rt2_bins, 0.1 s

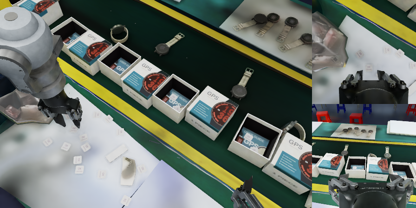R 432 -235 175, 82 9 -57, 11 -99 0, 102. L 329 241 32, -1 -1 -100, 51 -86 0, 38. Camera 216 -123 646, 41 31 -86, 60 -80 0

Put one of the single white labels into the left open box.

0 128 128 128 128 128 128 0 128 129 126 128 128 128 163
